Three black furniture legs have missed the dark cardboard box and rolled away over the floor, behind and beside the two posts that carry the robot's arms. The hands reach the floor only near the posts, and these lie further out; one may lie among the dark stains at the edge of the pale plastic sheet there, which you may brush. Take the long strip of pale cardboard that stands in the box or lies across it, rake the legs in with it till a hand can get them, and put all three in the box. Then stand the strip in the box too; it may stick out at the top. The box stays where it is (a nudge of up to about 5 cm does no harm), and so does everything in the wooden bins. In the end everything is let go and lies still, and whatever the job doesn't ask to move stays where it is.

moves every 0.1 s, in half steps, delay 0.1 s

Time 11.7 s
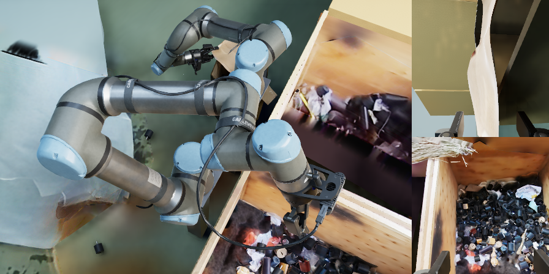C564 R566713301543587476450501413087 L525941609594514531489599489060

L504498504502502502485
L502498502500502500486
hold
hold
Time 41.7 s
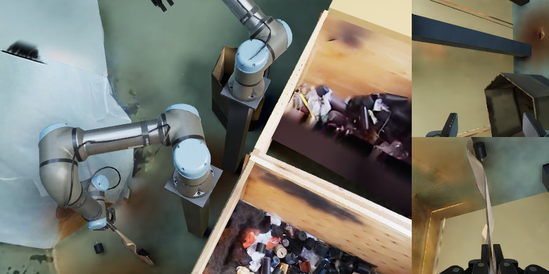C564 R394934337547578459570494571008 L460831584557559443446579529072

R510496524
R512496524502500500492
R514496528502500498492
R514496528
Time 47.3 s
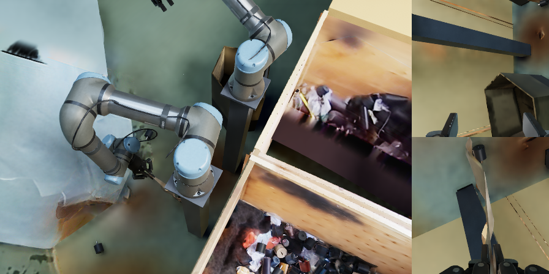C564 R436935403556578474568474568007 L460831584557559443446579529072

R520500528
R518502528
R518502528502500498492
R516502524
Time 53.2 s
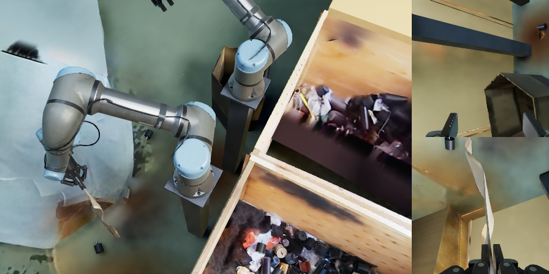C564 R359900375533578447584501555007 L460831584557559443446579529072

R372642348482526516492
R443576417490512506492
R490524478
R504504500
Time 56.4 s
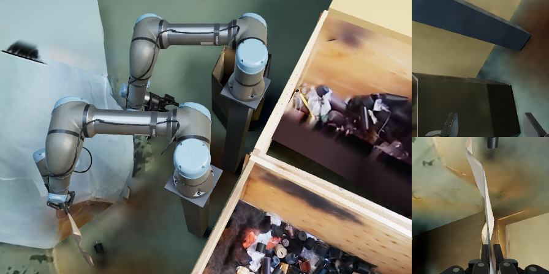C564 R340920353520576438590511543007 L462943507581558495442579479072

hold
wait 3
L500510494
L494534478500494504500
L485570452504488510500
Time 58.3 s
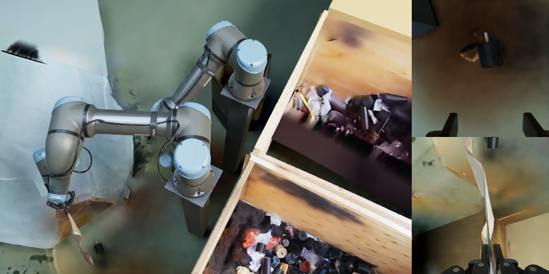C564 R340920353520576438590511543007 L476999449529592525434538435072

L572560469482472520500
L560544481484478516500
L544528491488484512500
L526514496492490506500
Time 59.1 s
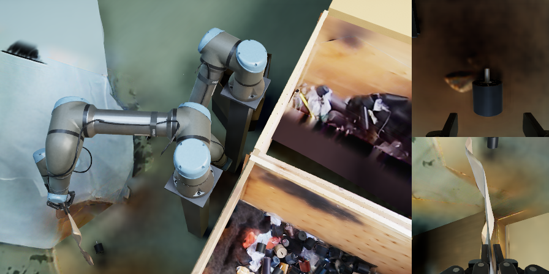C564 R340920353520576438590511543007 L491999443511598516444519419072

hold
L500508500
L502516502
L504526504502498500500
L504530506
L504534506
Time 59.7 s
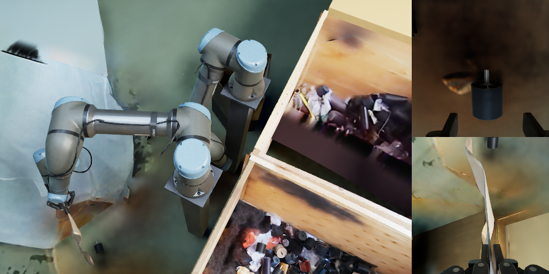C564 R340920353520576438590511543007 L491999443511598516445520419072

L504528506
L504528506500498500500
L504528506
L504532506
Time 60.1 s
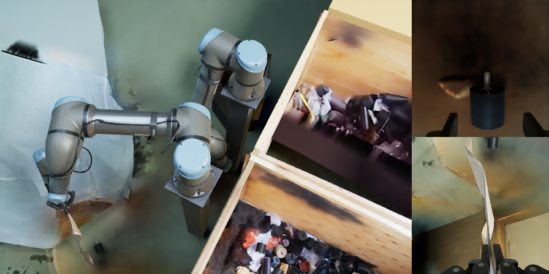C564 R340920353520576438590511543007 L492999444511598516445520419072

L504532506
L504526504
L504524506500498500500
L504522506
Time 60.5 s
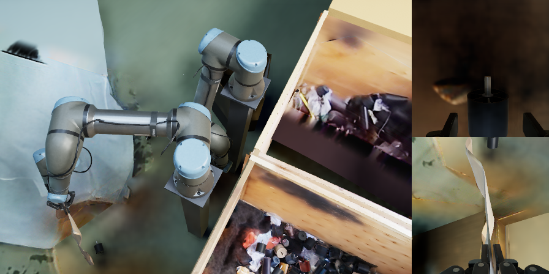C564 R340920353520576438590511543007 L492999445511598516446520418072

L504524506
L502514504
L502510504
L502508502
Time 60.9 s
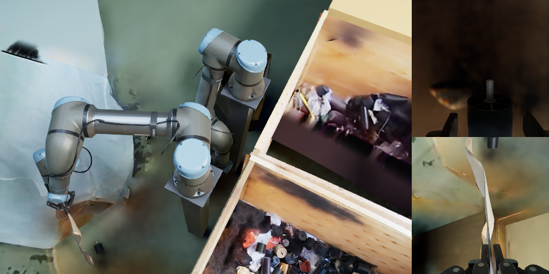C564 R340920353520576438590511543007 L493999446511598516446519418072

L500506500500498500494
L500502502500498500494
L500500502502498500494
hold
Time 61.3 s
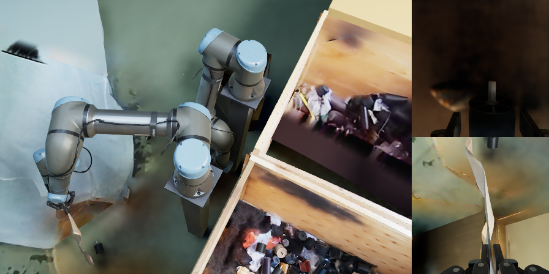C564 R340920353520576438590511543007 L493999446510598516447520417065

hold
hold
hold
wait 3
L500498498500500500466
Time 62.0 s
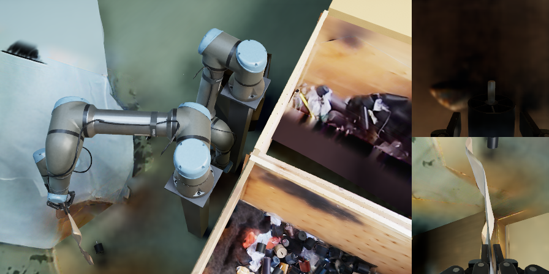C564 R340920353520576438590511543007 L493999446510598517447520418065

L500496500500500500466
L500496500500500500467
L500498500500500500482
L500496500498500500484
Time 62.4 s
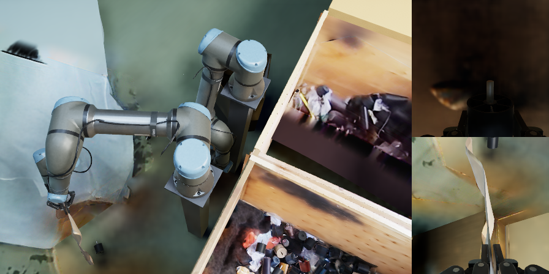C564 R340920353520576438590511543007 L493999446510598517447520418047

L500492500498500500484
L500484500500500500484
L500478498
L500472498
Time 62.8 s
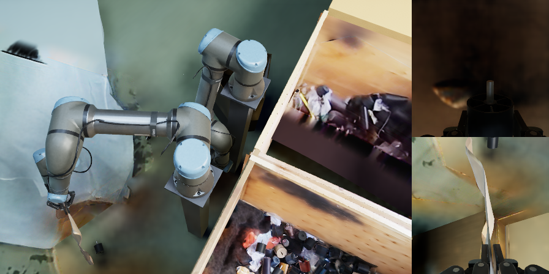C564 R340920353520576438590511543007 L493999446510598517447520417047

L500470498
L500474500
L500480500
L500490500
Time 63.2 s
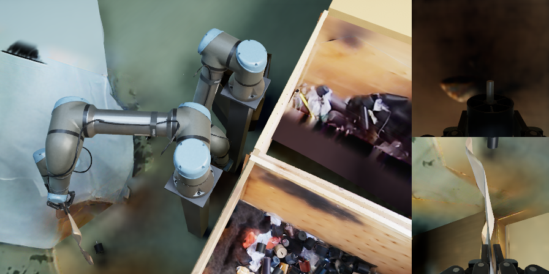C564 R340920353520576438590511543007 L493999446510598517447520418047

hold
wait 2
L500498502500502498490
L498492506500506496490
L496482512502512490490
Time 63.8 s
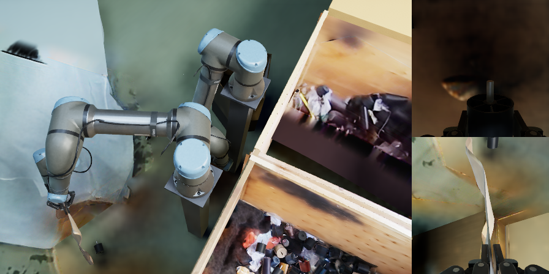C564 R340920353520576438590511543007 L493999446511598517447520418047

L492470520502518486490
L490456526502524480490
L490442534500530478490
L489426542498536474490
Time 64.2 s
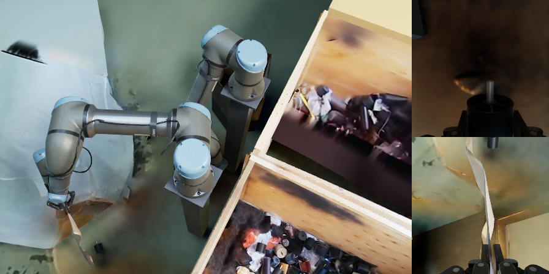C564 R340920353520576438590511543007 L492999450522596516439526425047

L491410548494540472490
L495396554492542470490
L501382558488544470490
L505370562484548470490
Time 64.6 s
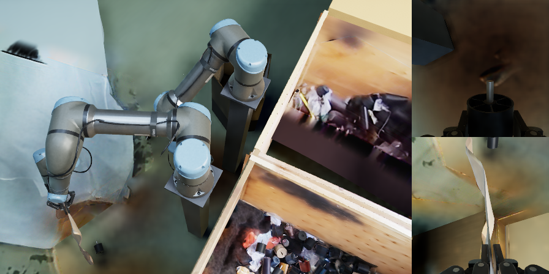C564 R340920353520576438590511543007 L491999459542591505428536441047

L511360564480550472490
L517354562480550476490
L525352560478550480490
L529352554476548482490
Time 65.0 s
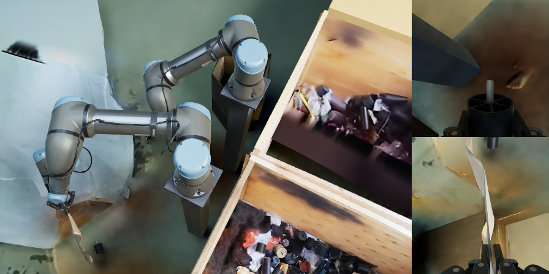C564 R340920353520576438590511543007 L493992470554581480419544460047

L533358546476546486490
L533366538478540488490
L534382530482536492490
L526402524484530494490
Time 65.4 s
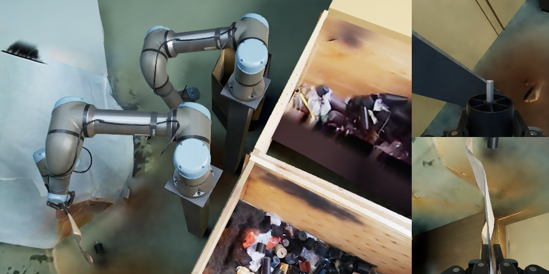C564 R340920353520576438590511543007 L499967479552572454415547477047

L522428516488524498490
L512456510492514498490
L506480504496506500490
L500494500
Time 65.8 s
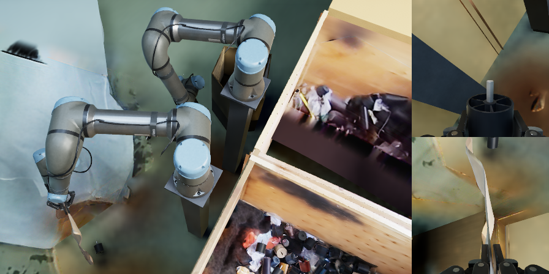C564 R340920353520576438590511543007 L503955482546567442413547485047

hold
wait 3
L500496506500502500490
L500486522502508498490
L503472546502518498490
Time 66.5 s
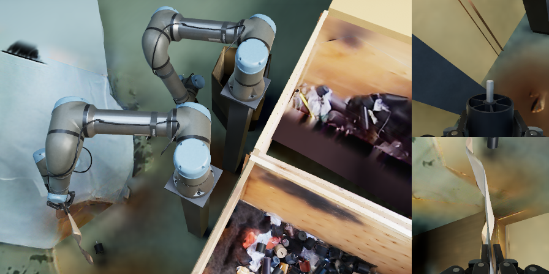C564 R340920353520576438590511543007 L503954482546567441413547486047

L509456570502528498490
L521444590502536498490
L536432605502542496490
L556422613502546494490
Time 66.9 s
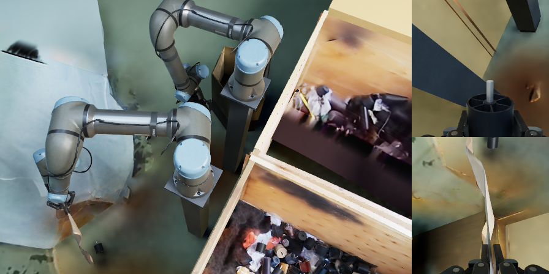C564 R340920353520576438590511543007 L505946495536567435413549502047

L576416613502548494490
L594412605502550494490
L609412594502550494490
L619412578500548494490
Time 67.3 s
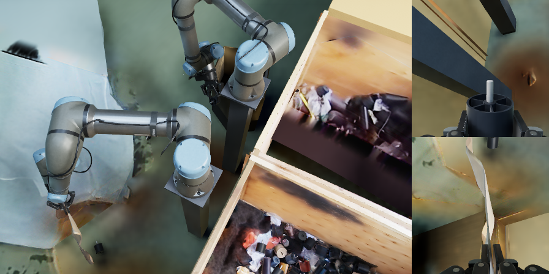C564 R340920353520576438590511543007 L519931515517567428419552529047

L621418560500544496490
L615426540500540496490
L602438523500534496490
L578452513498526498490
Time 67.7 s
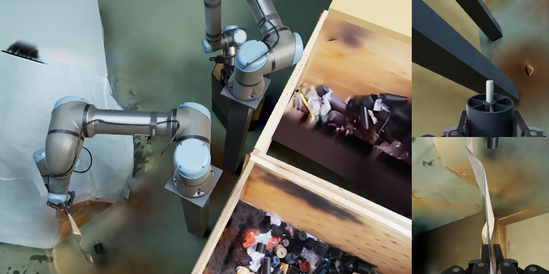C564 R340920353520576438590511543007 L540916525498567426432554550047

L550470507498516498490
L522486502500506500490
L506496500
hold
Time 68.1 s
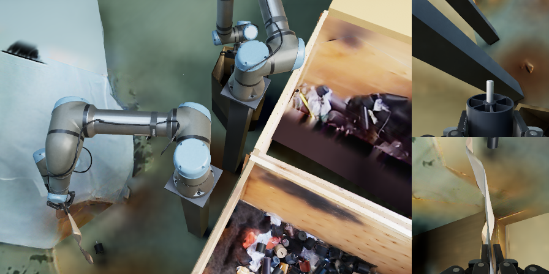C564 R340920353520576438590511543007 L549911526492567426437555556047

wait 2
L502512508502502498490
L504542530506504496490
L507586560514510492490
L513628584520514490490
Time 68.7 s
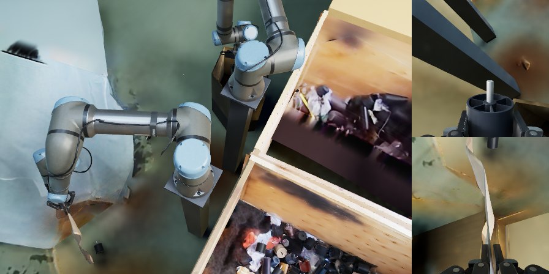C564 R340920353520576438590511543007 L549915530492569428439554558047

L521662602526520486490
L528688612530522484490
L536702615532528482490
L544706607534530482490
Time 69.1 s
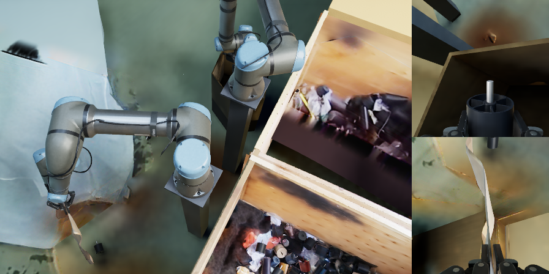C564 R340920353520576438590511543007 L552944549490581442451547574047

L551702597534532482490
L555690581534532482490
L555670563532532484490
L553644545530530486490
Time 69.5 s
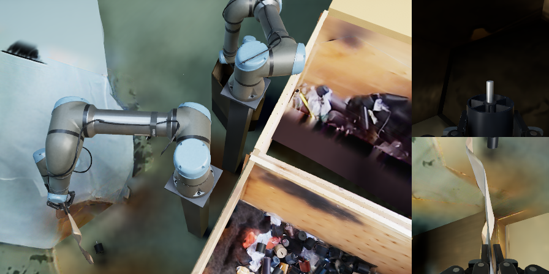C564 R340920353520576438590511543007 L561980567490592463472533590047

L546616529524524488490
L536586517518520490490
L522552506510512494490
L512524500506506498490
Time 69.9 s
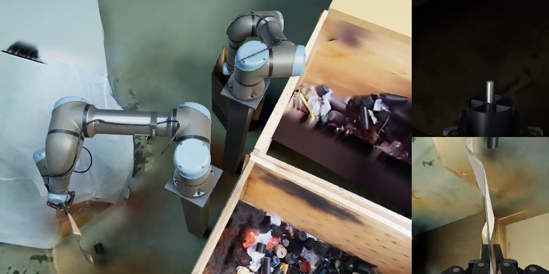C564 R340920353520576438590511543007 L569999573492597479488520597047

L504508496
L502504494
L500504492
L500504492
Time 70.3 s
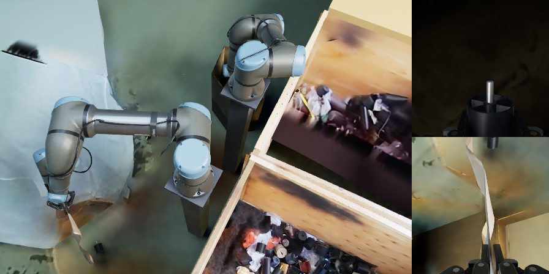C564 R340920353520576438590511543007 L570999574493598481490518598047

L500502496
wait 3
L500502500
L500504500
L500510500
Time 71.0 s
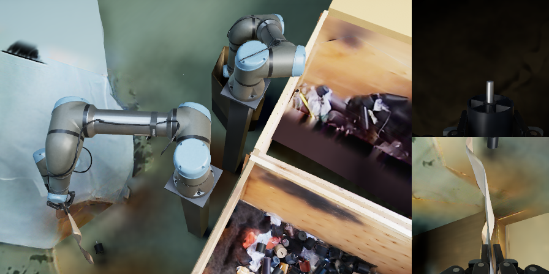C564 R340920353520576438590511543007 L570999573492598481490519598048

L500514500
L500520500
L500520500
L500516500
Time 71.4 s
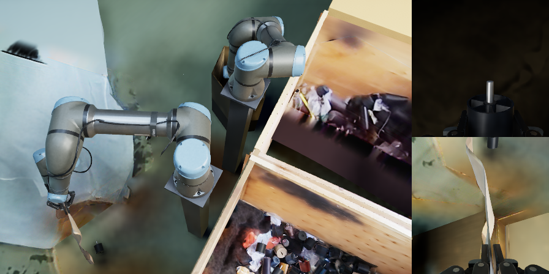C564 R340920353520576438590511543007 L570999573492598481490519598048

L500512498
L500514498
L500512498
L500510500
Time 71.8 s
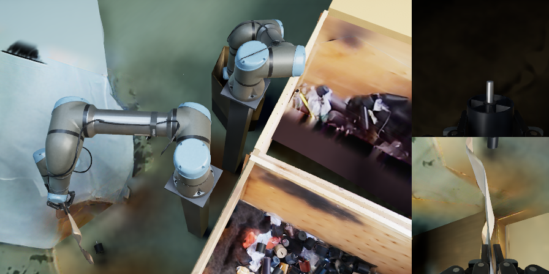C564 R340920353520576438590511543007 L570999573492598481490519598048

L500504500498500500518
L500502500498500500518
L500500500498500500518
L500500500500500500510
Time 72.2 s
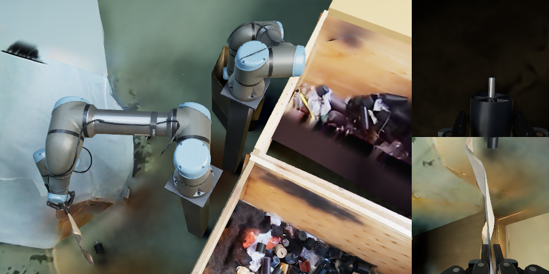C564 R340920353520576438590511543007 L570999573492598480490519598060

hold
hold
hold
hold
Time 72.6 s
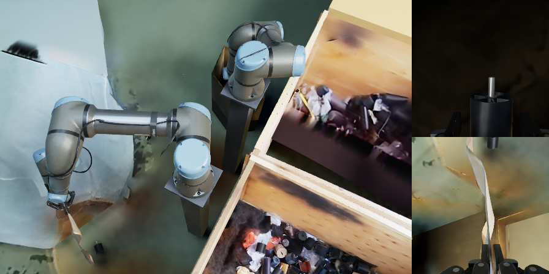C564 R340920353520576438590511543007 L570999573492598480490519598065

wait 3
L500492502
L502484504
L502476508
L502472514
L502472514
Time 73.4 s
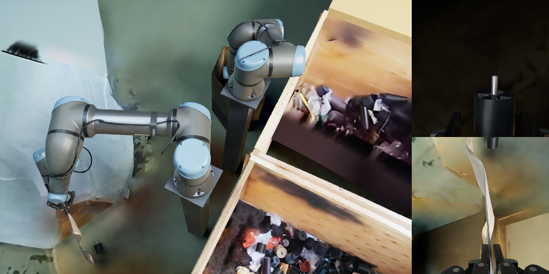C564 R340920353520576438590511543007 L570999572492598479490520597065

L502474512
L502484512
L500492508
L500496508
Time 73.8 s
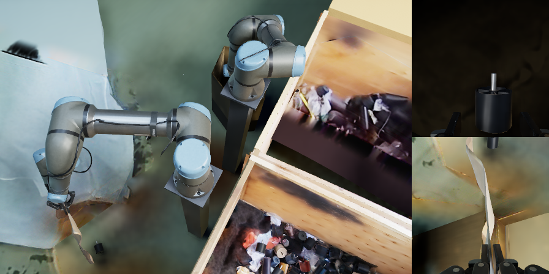C564 R340920353520576438590511543007 L570999573492598479490520597065

L500498506
L500498508
L500498508
L500498504
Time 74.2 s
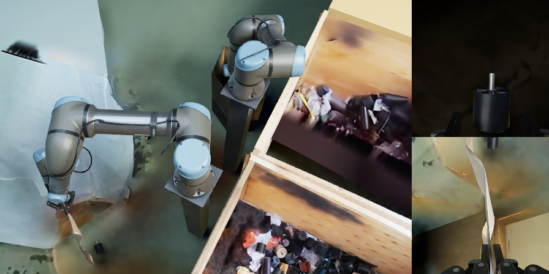C564 R340920353520576438590511543007 L570999574492598480490519598065

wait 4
R500506500
R500510500
R500522500
R500528502
R500528502
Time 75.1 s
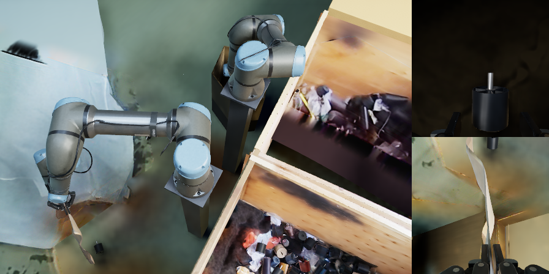C564 R340923353520576438590511543007 L570999574492598480490519598065

R500526502
R500530500
R500534502
R500530502
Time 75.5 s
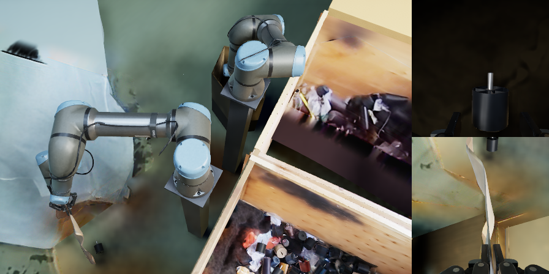C564 R340928353520576438590511543007 L570999574492598480490519598065

R504528504
R508530506
R510530508500500498493
R516522514502500496493
